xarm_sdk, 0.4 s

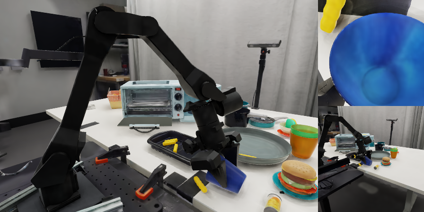R 330 -223 36, 3 -42 -90, 100 9 0, 64. Camera -71 -389 332, 67 69 -26, 71 -70 -3
arm.set_servo_cartesian([329.7, -223.4, 36.4, -179.8, 25.2, 95.0])
arm.set_gripper_position(629)

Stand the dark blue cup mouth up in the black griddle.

arm.set_servo_cartesian([330.2, -223.1, 41.4, -180.8, 25.1, 93.8])
arm.set_gripper_position(564)
